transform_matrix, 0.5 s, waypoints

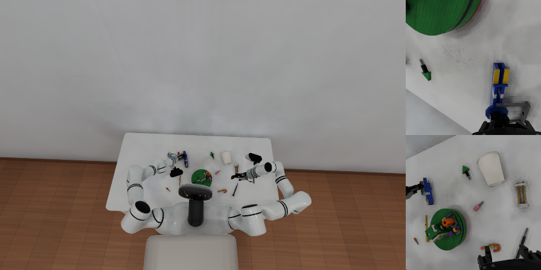R 302 -250 152, 10 44 -89, 1 -89 -45, 55. L 507 117 45, 58 -32 -75, -14 87 -48, 14. Camera -149 -22 1473, 50 0 -86, 1 -100 1
right matrix: 0.994 0.006 0.105 0.302 -0.042 -0.895 0.445 -0.250 0.096 -0.447 -0.890 0.152; gripper: 0.055
left matrix: -0.802 -0.135 0.581 0.507 -0.380 0.866 -0.324 0.117 -0.460 -0.481 -0.747 0.045; gripper: 0.014

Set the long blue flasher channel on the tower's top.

right matrix: 0.972 0.210 0.102 0.302 0.144 -0.883 0.446 -0.250 0.184 -0.419 -0.889 0.152
left matrix: -0.829 -0.072 0.554 0.502 -0.295 0.899 -0.324 0.112 -0.475 -0.432 -0.767 0.108; gripper: 0.000
